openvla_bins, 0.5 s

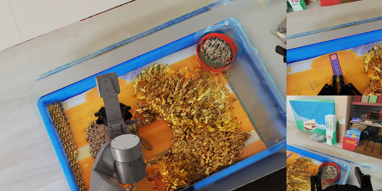R 322 -124 936, -74 -49 46, 64 -71 29, 70. L -81 24 1095, -16 -41 90, 97 -21 8, 6. Camera 1091, 0 -34 -94

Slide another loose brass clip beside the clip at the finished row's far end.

128 128 128 128 128 128 255 100 126 115 127 126 123 5
